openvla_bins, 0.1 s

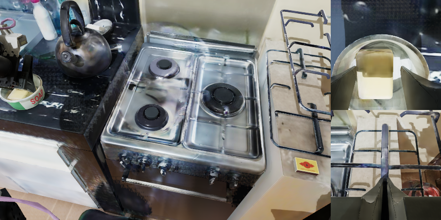R 459 -150 620, 21 -49 85, 98 17 -14, 6. L -444 -71 727, 9 11 99, 99 11 -10, 65. Camera 548, -1 -64 -77

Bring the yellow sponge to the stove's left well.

129 136 139 127 128 129 0 128 128 128 128 128 128 191
